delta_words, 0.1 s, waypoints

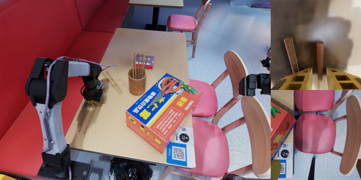R 409 405 336, 8 88 47, 99 -1 -14, 94. L -222 712 515, -1 100 -5, 99 0 -16, 18. Camera 725, 0 76 65, 100 0 0

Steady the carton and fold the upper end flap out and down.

R right 0 open 1 L right 1 up 38 near 17 tipnear 1 open 1
